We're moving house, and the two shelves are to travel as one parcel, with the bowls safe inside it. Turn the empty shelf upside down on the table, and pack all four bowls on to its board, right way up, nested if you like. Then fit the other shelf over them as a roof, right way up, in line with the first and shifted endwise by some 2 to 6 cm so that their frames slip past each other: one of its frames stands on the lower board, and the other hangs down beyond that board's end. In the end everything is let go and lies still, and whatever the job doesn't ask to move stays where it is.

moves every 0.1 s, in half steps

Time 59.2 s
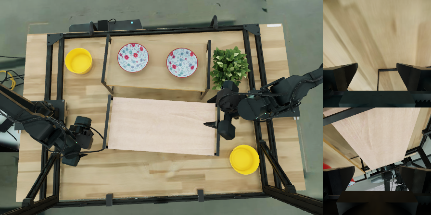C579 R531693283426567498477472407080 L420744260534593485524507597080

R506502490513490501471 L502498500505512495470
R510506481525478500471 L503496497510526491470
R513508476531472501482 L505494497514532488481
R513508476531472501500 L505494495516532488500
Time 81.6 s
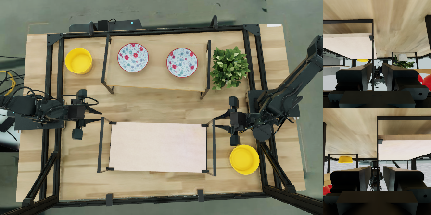C579 R545731280411545503496500400020 L435728286584554497505498600019

R515496494500498490520 L480502519503500514521
R515498492499498486520 L480502521503502512521
R516500490498498484512 L481502523503500512512
R516502488501496485500 L481502523503500512500
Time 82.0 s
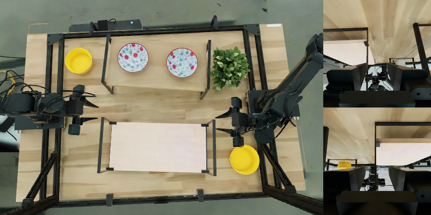C579 R548731279415553502497500400040 L431728291579561498505497600039

R516500488501496485500 L483502523502500510500
R516502490499498486500 L483502525502502510500
R516502490499498486500 L483502525502502510500
R516502490499498488500 L483502525502500510500
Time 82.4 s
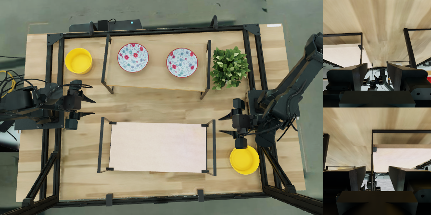C579 R551732277421561501499500400040 L428728296575566499506495600039

R516502490499498488500 L483504525502500510500
R514502490499498488500 L484504527504500509500
R514504490499498488500 L486502526504502509500
R508502492498498492500 L491502515501502506500
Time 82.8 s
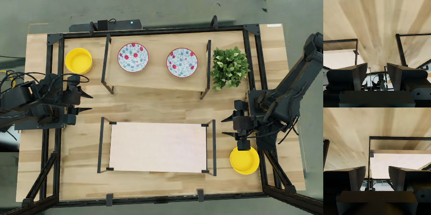C579 R554732275426567499500499400040 L425729300571570500507493600039

R510500491498498492500 L491502515501500506500
R512500491500498492500 L488504519502500508500
R516502490500498490500 L486504528502500510500
R516504490499498488500 L486504526502502510500
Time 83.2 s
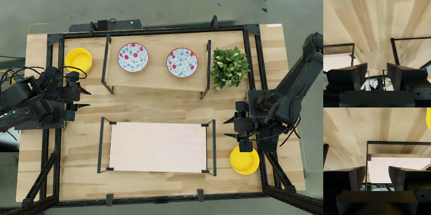C579 R556733274430572498501499400040 L423729305567574501507493599039

R516504490499498488500 L486502526502500510500
R516502490499498488500 L486502526502500510500
R516502490497498488500 L486502526502500510500
R508500492498498492500 L492502516501500506500
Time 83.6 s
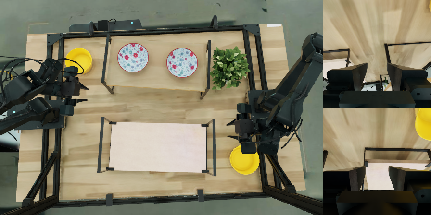C579 R559733272436577497503498400040 L420730310562579502508491599039

R508502492498498492500 L492504516501502506500
R512502489500498490500 L489504521502500508500
R516504490499498488500 L486504528504500509500
R516504490497498488500 L486504526502500510500
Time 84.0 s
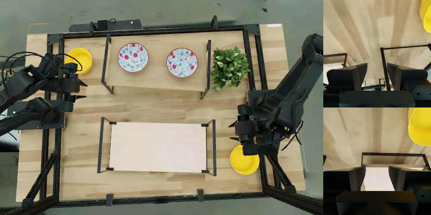C579 R562734270442581496504497400040 L418731314557582503508490599039

R514504488497498488500 L486504526502500510500
R513502486497498488500 L486504526502502510500
R508500492499500494500 L492502516503502505500
R511502493499500494500 L490502517503500505500
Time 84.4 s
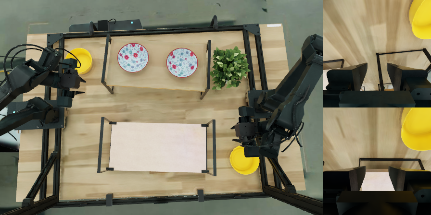C579 R564735268447585494504496400040 L415732318552585503510490599039

R512504491498498490500 L487504522502500508500
R514504488497496488500 L484504527502500510500
R516504488497498488500 L483504525504500509500
R516504488497498488500 L483504525504500509500
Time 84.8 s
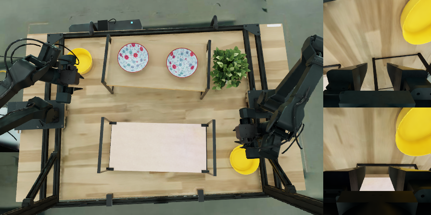C579 R567736266454588492505494400040 L412733323547588505511489599039

R514502488497498488500 L484506527504502509500
R514504488497498488500 L484504527504502509500
R516504490498498490500 L481506523502500510500
R516504490498498490500 L479506524504500509500
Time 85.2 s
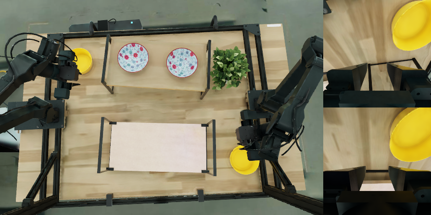C579 R570736264461591490506492401040 L409734328541591507512487598039

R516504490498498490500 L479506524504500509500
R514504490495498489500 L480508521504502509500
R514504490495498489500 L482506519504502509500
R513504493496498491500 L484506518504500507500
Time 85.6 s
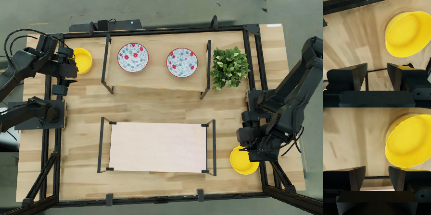C579 R573737263468594487506489401040 L405735332536593509514485598039

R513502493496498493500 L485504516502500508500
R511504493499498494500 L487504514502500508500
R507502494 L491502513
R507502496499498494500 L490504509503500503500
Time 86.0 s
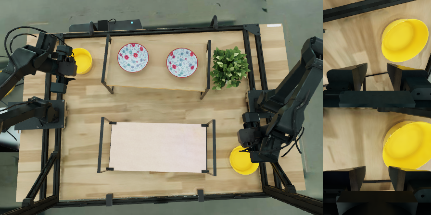C579 R574738262471595486507488401040 L403736334532594510515484598039

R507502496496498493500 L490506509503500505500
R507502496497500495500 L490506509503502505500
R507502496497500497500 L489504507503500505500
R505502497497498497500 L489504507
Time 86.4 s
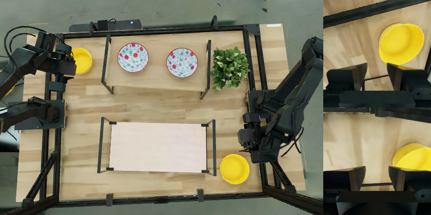C579 R576738261475596484507485401040 L401737336529595513516482597039

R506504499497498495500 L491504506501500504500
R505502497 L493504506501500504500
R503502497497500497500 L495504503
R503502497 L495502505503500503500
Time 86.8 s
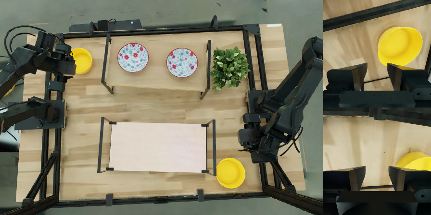C579 R577739261478596482507484402040 L400738337527595513517482597039

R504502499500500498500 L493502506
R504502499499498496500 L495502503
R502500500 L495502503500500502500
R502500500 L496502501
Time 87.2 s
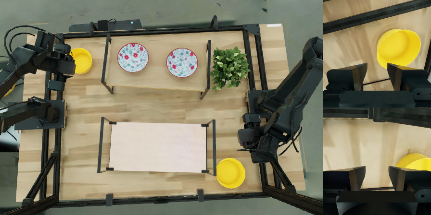C579 R577739261480596482507483402040 L399738337525596514517481597039

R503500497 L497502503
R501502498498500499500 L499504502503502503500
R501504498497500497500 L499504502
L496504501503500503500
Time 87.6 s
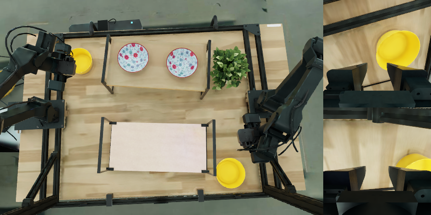C579 R578740260481596481506482402040 L398739338524596516518480596039

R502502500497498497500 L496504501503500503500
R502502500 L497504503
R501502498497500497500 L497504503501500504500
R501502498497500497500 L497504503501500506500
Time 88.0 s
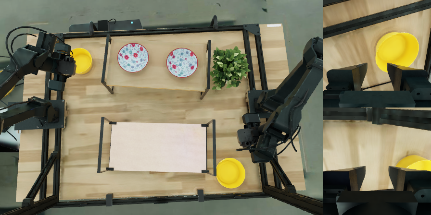C579 R578740260483596479507480402040 L398739339521596517519479596039

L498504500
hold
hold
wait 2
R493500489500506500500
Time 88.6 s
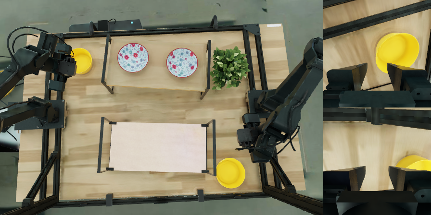C579 R578740260484596479506480402040 L398740339520596517519479596039

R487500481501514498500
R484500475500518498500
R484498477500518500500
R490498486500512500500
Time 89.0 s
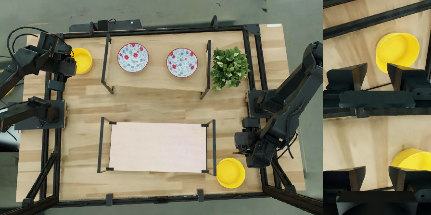C579 R575740256482597481495480402040 L398740338520596517519479596039

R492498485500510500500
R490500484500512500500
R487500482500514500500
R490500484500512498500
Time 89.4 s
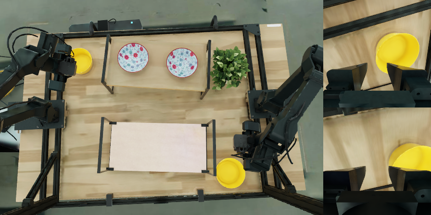C579 R573740253481597483488480403040 L398740338520596517519479596039

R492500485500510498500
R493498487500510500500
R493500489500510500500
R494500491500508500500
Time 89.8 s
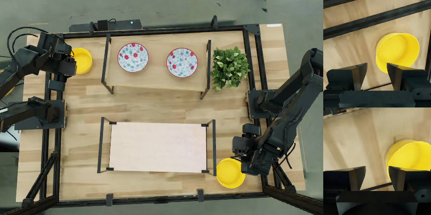C579 R572740250480597484482480404040 L398740338520596517519479596039

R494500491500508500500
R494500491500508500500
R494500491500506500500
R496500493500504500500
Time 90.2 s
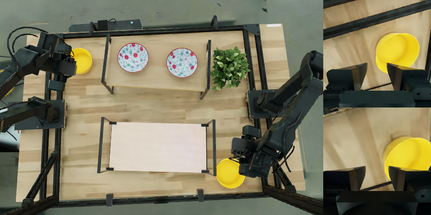C579 R571740249479597485477480405040 L398740339520596517519479596039

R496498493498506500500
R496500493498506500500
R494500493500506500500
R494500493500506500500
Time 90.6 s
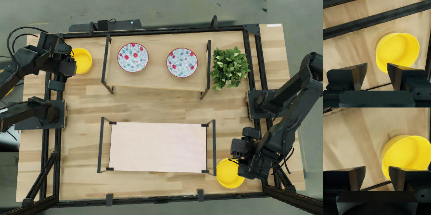C579 R570740248478597485474480406040 L398740339520596517519479596039

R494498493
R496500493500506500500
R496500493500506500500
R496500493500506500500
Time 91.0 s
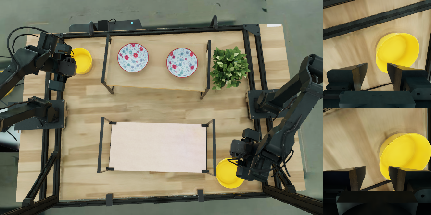C579 R569740246478597486470480407040 L398740339520596517519479596039

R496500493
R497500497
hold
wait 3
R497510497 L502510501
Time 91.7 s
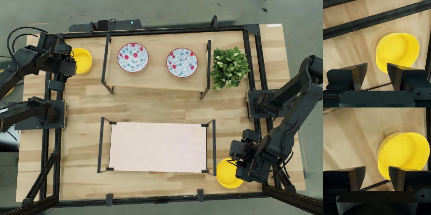C579 R569741245478596486470480407040 L398740339520596517519479596039

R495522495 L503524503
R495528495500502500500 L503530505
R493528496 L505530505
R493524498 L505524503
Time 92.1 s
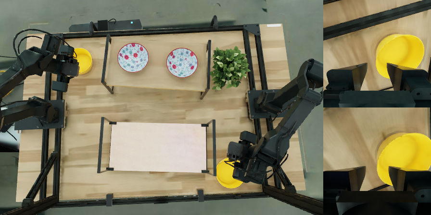C579 R567746244477596486469479407040 L398745339520596517519479596039

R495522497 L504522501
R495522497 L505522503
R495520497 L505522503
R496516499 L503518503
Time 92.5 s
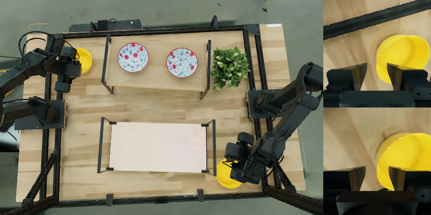C579 R566750244477596486468479407040 L399749340520596517519479596039

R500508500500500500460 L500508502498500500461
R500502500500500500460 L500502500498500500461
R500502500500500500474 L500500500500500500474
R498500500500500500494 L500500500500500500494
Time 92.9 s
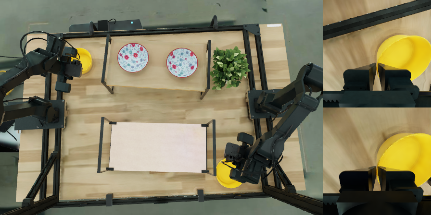C579 R566750244477596486468479407002 L399750340520597517519480596003

hold
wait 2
R500488502 L500486500
R500472500 L500472500
R500456500 L500458502
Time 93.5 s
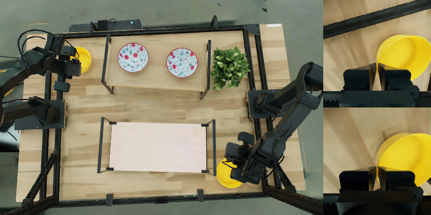C579 R566747244478597487468480407002 L399747340520597516519480596002

R500450498 L500452500
R500468500 L500468500
R500488500 L502488500
hold
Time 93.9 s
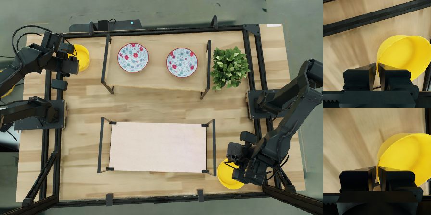C579 R566742244478597487468480407002 L399741340520597516519480596002

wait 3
R501476506 L512476474501500496498
R503454512496500499499 L525450451502500493498
R506440515 L534430430502500491498
R506436517496500499499 L536422419502500491498
